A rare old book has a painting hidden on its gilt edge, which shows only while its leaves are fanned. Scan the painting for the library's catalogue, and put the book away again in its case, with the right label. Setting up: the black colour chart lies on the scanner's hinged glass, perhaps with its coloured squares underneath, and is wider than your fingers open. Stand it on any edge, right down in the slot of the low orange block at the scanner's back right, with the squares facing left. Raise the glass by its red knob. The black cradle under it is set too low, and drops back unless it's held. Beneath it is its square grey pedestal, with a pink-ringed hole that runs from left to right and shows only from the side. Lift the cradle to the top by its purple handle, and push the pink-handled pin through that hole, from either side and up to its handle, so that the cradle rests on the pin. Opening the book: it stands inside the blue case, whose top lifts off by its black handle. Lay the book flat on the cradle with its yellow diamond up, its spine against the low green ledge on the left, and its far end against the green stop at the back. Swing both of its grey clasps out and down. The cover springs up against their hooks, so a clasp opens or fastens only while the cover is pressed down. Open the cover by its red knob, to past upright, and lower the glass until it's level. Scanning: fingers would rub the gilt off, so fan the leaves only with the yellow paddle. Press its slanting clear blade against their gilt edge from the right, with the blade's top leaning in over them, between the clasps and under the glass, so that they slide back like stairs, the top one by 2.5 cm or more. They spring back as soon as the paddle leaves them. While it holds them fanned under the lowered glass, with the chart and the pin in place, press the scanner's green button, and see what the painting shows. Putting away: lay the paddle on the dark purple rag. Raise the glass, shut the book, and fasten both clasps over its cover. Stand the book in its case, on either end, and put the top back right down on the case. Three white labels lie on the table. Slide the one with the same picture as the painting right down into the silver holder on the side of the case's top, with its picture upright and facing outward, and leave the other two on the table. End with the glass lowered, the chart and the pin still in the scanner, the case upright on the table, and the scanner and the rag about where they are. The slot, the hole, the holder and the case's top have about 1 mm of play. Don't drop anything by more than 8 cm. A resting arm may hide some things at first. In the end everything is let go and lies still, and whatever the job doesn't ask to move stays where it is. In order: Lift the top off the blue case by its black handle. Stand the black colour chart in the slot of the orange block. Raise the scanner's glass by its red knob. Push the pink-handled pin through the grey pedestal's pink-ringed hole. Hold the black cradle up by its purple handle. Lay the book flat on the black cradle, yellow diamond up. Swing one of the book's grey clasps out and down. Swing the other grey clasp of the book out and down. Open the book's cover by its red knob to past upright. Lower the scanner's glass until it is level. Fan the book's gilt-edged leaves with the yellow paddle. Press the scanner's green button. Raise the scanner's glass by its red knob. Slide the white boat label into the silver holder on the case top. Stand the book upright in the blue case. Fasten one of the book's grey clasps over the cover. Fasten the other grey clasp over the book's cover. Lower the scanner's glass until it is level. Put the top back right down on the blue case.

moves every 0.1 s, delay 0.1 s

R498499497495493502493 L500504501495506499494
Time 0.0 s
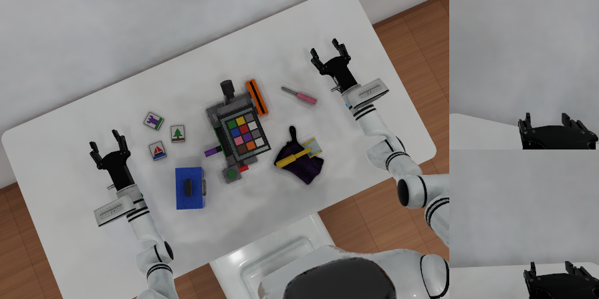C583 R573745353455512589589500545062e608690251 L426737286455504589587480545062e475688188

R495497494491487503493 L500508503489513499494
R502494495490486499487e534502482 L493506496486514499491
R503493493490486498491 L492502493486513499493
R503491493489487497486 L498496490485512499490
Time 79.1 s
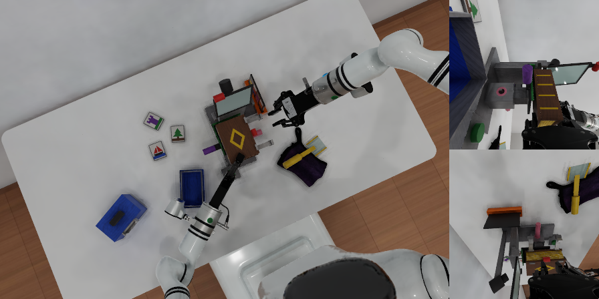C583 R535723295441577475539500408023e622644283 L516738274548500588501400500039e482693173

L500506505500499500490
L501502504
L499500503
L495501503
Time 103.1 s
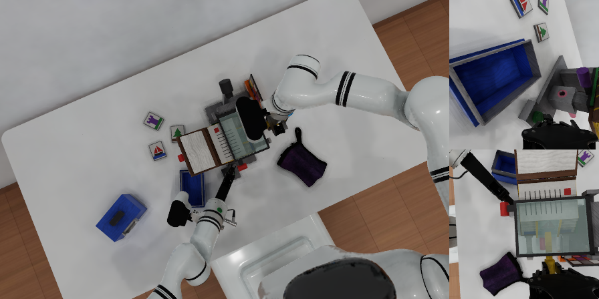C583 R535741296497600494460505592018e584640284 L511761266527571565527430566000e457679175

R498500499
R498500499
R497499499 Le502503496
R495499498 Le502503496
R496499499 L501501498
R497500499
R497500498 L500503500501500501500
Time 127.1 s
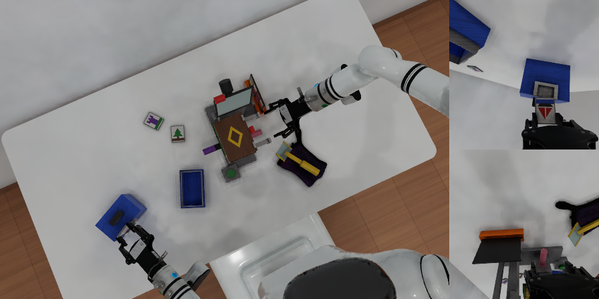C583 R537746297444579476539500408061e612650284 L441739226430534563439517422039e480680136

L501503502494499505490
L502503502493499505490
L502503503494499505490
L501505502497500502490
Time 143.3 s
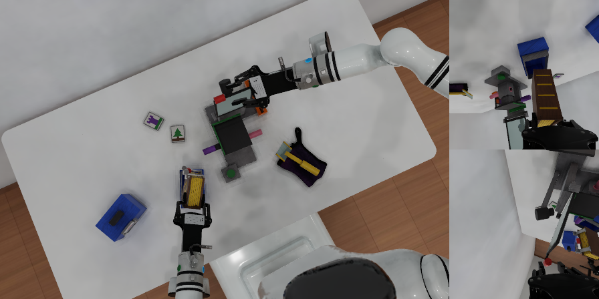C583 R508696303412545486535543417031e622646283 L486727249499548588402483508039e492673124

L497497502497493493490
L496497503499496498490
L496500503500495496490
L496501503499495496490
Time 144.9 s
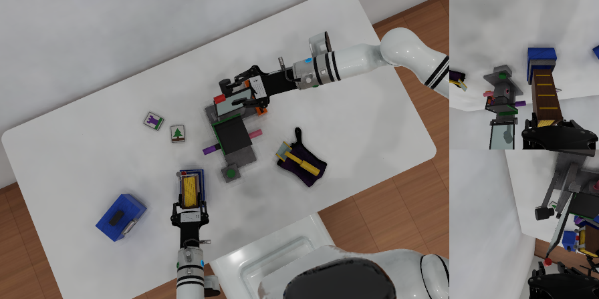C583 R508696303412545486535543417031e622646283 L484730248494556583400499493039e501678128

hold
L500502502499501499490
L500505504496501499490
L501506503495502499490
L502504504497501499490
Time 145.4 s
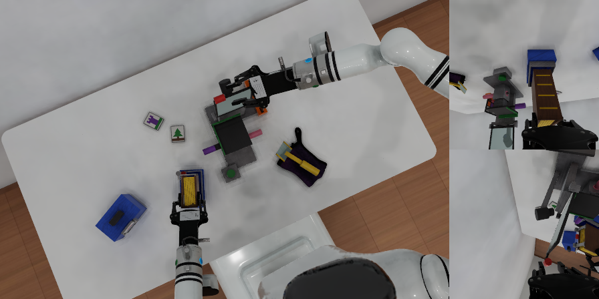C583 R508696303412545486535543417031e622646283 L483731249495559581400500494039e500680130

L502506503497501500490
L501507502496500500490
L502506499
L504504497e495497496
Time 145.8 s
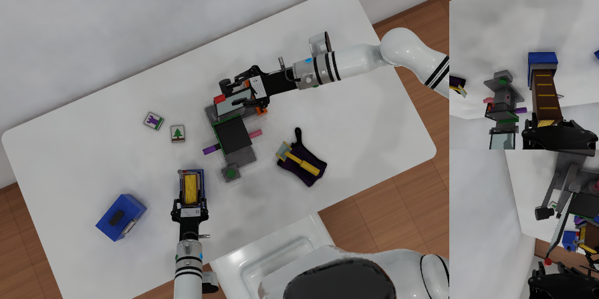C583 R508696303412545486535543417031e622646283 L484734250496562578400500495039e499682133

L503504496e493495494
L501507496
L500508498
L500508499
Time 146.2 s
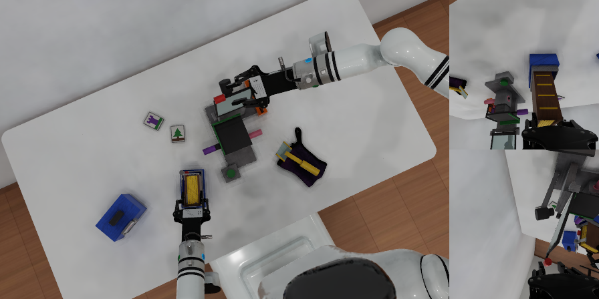C583 R508696303412545486535543417031e622646283 L485735249495562578400500494039e498682132

L500507500
L500507500
L500507500
L501507500
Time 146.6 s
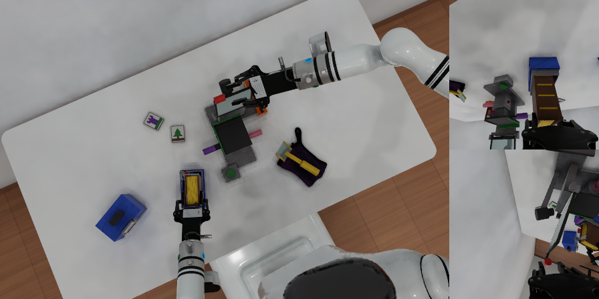C583 R508696303412545486535543417031e622646283 L485738249495562578400500494039e498682132

L500507500e492499500
L500507500e492499500
L500508499
L500508499
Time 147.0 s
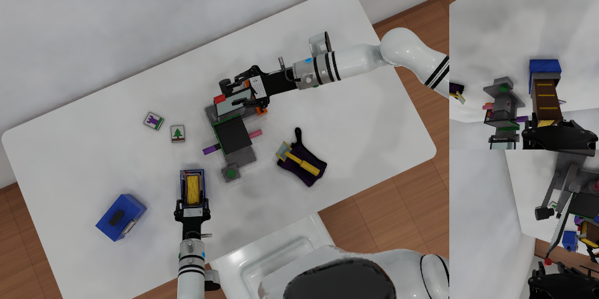C583 R508696303412545486535543417031e622646283 L485740250496562578400500494039e496682132

L499507499
L500507500
L500508500
L500507500
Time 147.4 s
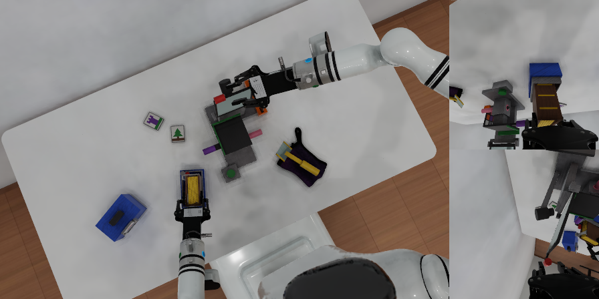C583 R508696303412545486535543417031e622646283 L485743250496562578400500494039e496682132

L500500500
L500500500
hold
hold
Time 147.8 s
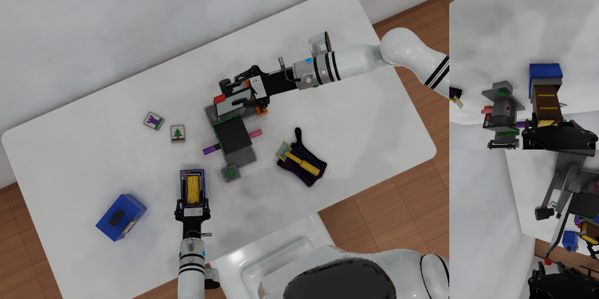C583 R508696303412545486535543417031e622646283 L485744250496562578400500495039e496682133

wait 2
R494504498
R488508497
R483509495499500501495 L500501500500500500519
R482509496499500501495 L500500500500500500519
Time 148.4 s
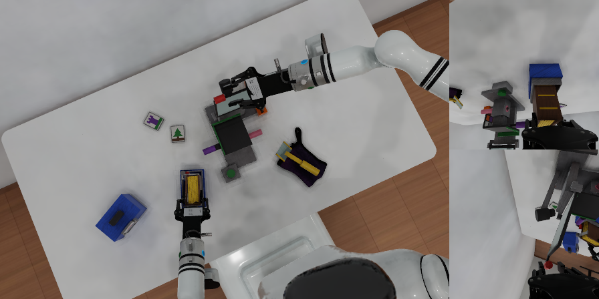C583 R505698303412545487534543416031e620647283 L485744250496562578400500495041e496682133

R493506487499499502491 L500500499500500500514
R503502477498498504493
R511505470500497507495 L500495492
R514508468503496509500 L501489484
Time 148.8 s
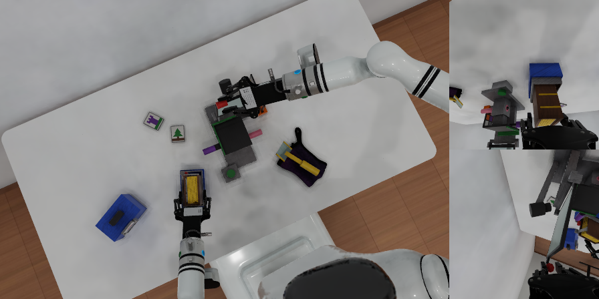C583 R503699297410541485534544417022e621651282 L485743250496562578400500495057e496682132

R510508478501498505500e516511489 L501493487
R508511480505499506500e516514486 L500492483
R509509478513498510500 L500484477
R510514475511498509500 L485488483498497496500
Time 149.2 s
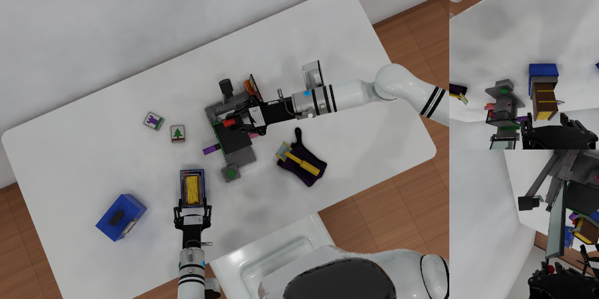C583 R508702288407532484532556424021e628658276 L485738244496562579400500495057e495677127

R507514479509499507500 L471494492495495492500
R506512483509500506500 L467494499495496491500e447491507
R503507489505501504500 L482496501497499495500e461492505
R503509489506501504500 L478499499495498497500
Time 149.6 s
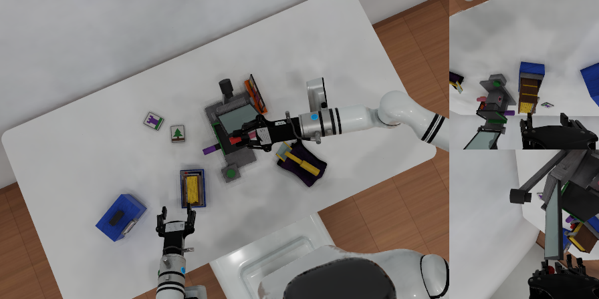C583 R511707280404526486528570434021e634669266 L475734241497565576401511487057e482673126

R504512487511501505500 L470499499492494492500
R505515484509501504500e507516477 L469497501493495493500
R505518484512502505500e504520471 L471498500490494493500
R506522483515502507500 L468500498487491492500
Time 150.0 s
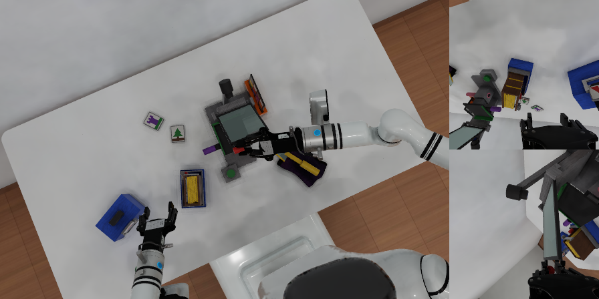C583 R513712275403522491523582447021e636675257 L463733241498573569405519477057e468670131

R506526484515502507500 L472500499486491494500
R504528486514503507500 L477501498484490496500e462488537
R502528489514506506500 L481501499484490497500e466488540
R501528490514508506500 L481500499485491499500
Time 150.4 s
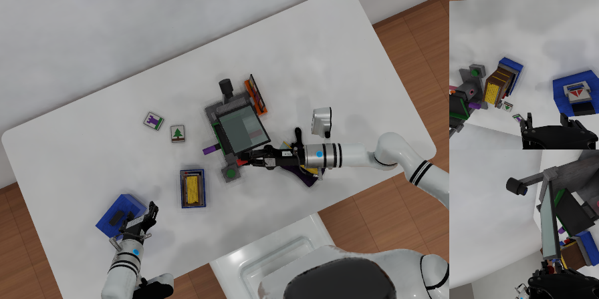C583 R516725269401513500513596473021e632687239 L451734240496587549413521455057e453666147

R500526493514509506500 L484501497485490499500
R499526494512510505500e474514473 L486502496485489499500
R498522496509509505500e475510486 L485502495485489498500
R498518499507507505500 L484501495486489498500
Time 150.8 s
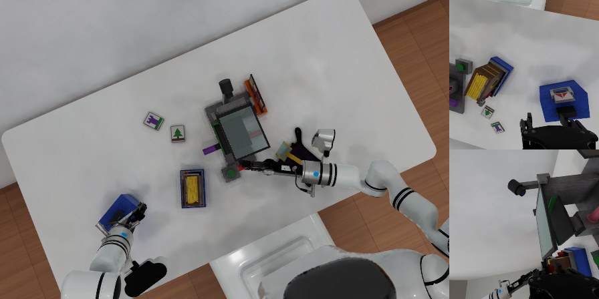C583 R517735267401505514504600494021e624693228 L445736237493596527423512437057e445663163

R506508498503503503509 L481500494486488497500
R514503496499501501509 L479500493486488496500
R525499495500500499514 L479504495488490496500
R527495497500501499510e525492497 L484508497492494497500e497491520
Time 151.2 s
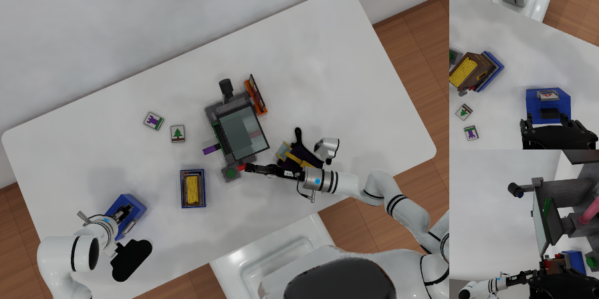C583 R520737266401501516501600496030e621694226 L438737234495599509434503425057e442660174

R520496498500501500506e521493500 L491507498495496498500e499494512
R518497501501501499509 L495502500
R515495499501500500508
R513495498500500500505
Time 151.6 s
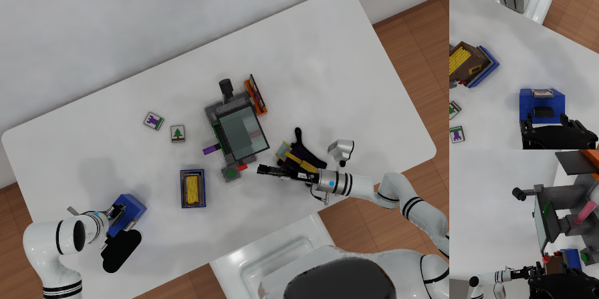C583 R528735265401502517501600497042e628691225 L435739233497600502438500422057e442658179

R510496499
R508496499
R507496499
R507497499
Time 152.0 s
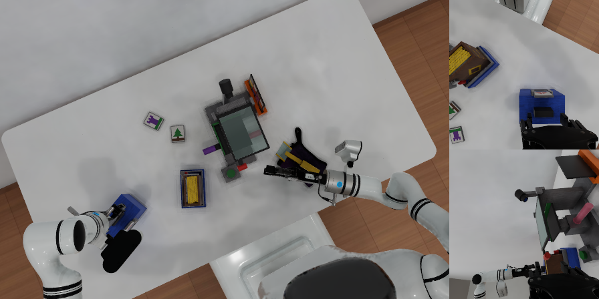C583 R532733264401502516501600497044e632690224 L435739233497600502438500422057e442658179

R508497499
R507497499
R504498500
hold
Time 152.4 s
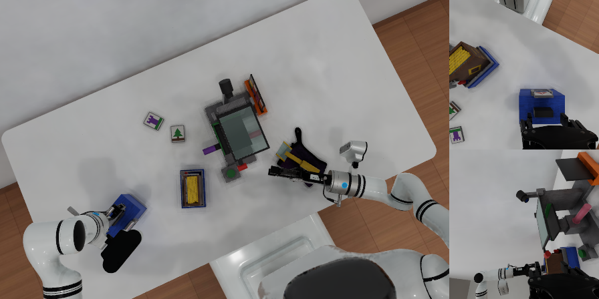C583 R534732264401502516501600497044e634689223 L435739233497600502438500422057e442658179

hold
hold
L499509501
L499519502500499500500
L500521501
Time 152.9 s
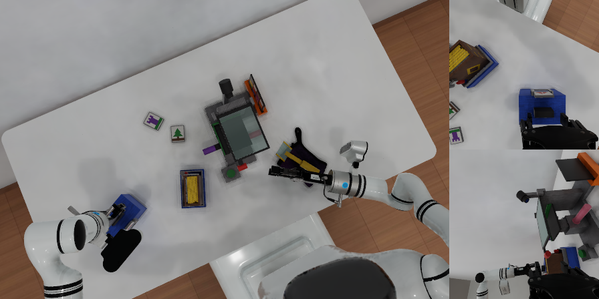C583 R534732264401502517501600497044e634688223 L434741234497600502438500422057e442658180

L501519500
L500511499500499500470
L501504499500500500470
L500500499500500500481
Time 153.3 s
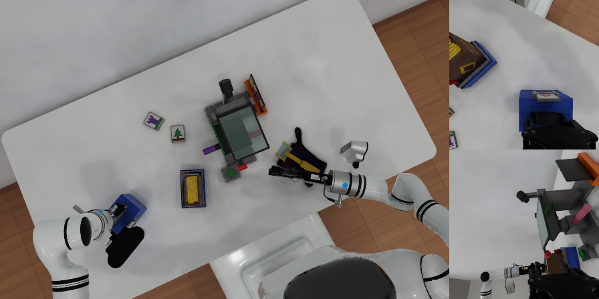C583 R534732264401502517501600497044e634688223 L434747234497600502438500421039e443661180

L500500500500500500489
L500500500500500500489
L500500499500500500489
L500481499
L500462500
L507456500501495500490
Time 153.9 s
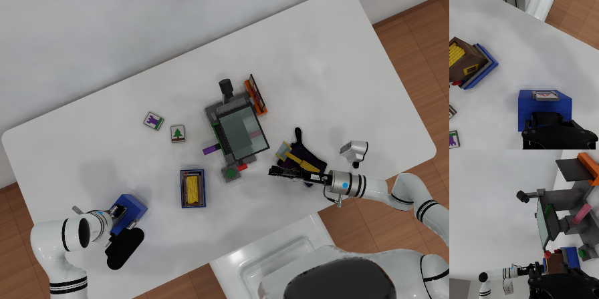C583 R534732264401502517501600497044e634688223 L435742234498600502438500421039e443660180

L516459499502491499490
L526464501501489497490e494484500
L529467503501486497490e495485506
L531468511501487498490
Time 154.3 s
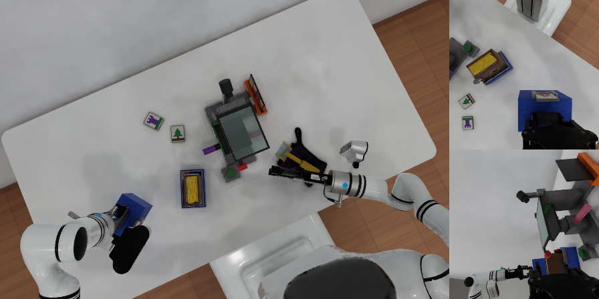C583 R534732264401502517501600497044e634688223 L444726234501600504452504412039e440653180

L532471514500487498490
L532476517499488498490
L531482517499490499490
L525487515499492499490
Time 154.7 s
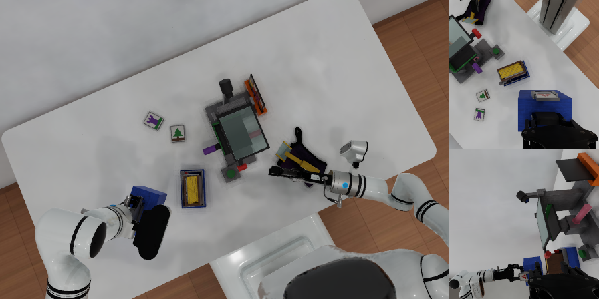C583 R534732264401502517501600497044e634688223 L457715241503600504475504403039e441649190

L526489515499492500490e506486524
L528491516498489501490e508484528
L525490518500492501490
L525495516500493501490
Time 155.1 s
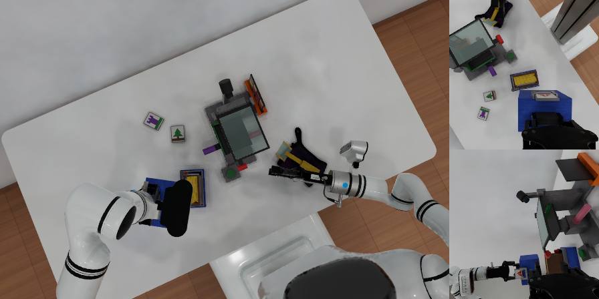C583 R534732264401502517501600497044e634688223 L467712246502600502488502401040e444646199

L525499513499493502490
L523499512499494502490e512491522
L518499509499495501490e509490517
L514500509500496501490
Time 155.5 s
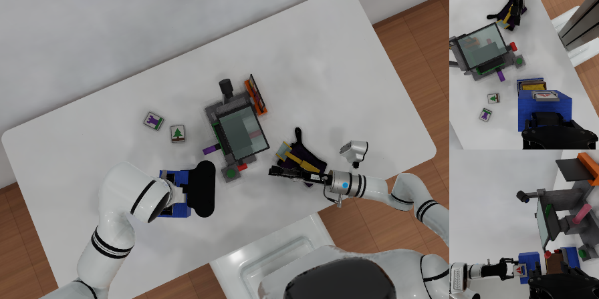C583 R534732264401502517501600497044e634688223 L476712250500600500499500400040e449644208

L512504506500497501490
L510504504500498501490
L507504503500498501490
L507503504500498501490
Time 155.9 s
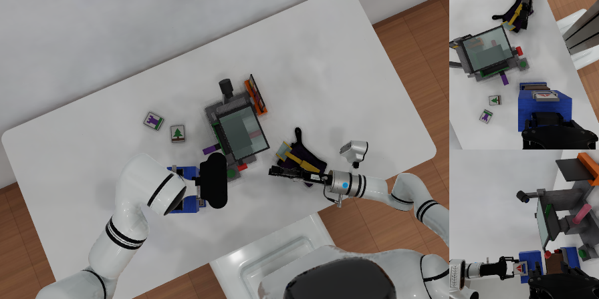C583 R534732264401502517501600497044e634688223 L480713252498600500503500400040e451644212

L507503504500498501490e503496505
L507503503501498501490e503495504
L505501503
L502500503
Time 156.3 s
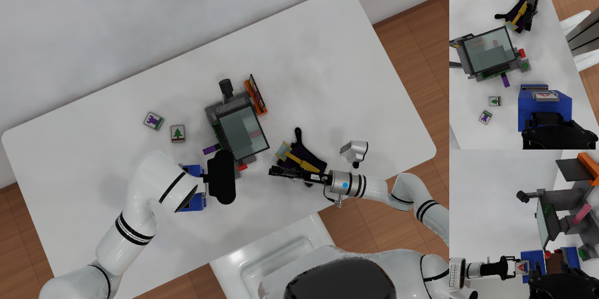C583 R534732264401502517501600497044e634688223 L483715253497600500506500400040e453643214

L501500502
hold
hold
L500502501
L499504500
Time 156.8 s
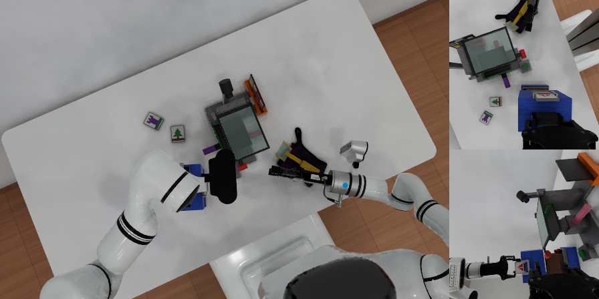C583 R534732264401502517501600497044e634688223 L483715253497600500506500400040e453644214

L499506500
L499507500
L500506500
L500507499
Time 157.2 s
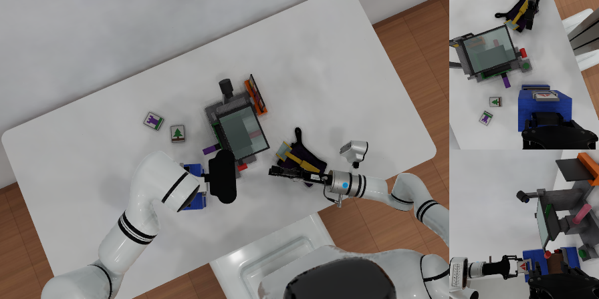C583 R534732264401502517501600497044e634688223 L483717254497600501506501400040e453645214

L500507500
L500506500
L500506500
L500508500
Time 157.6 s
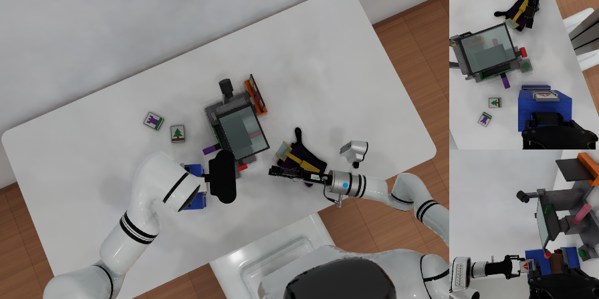C583 R534732264401502517501600497044e634688223 L483720254497600501506501400040e453646213

L500507500
L500506499
L500507499
L500506500
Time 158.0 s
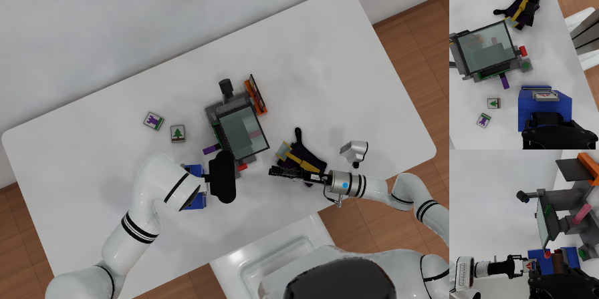C583 R534732264401502517501600497044e634688223 L483722254497600500506501400040e453648213

L500506500
L500507500
L500507500
L500507500
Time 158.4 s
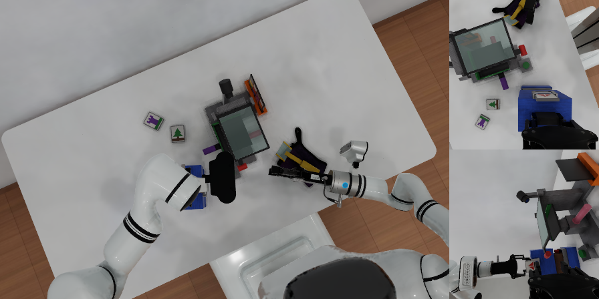C583 R534732264401502517501600497044e634688223 L483725254497600500506501400040e453649212

L500507500
L500506499
L500506500
L500507500
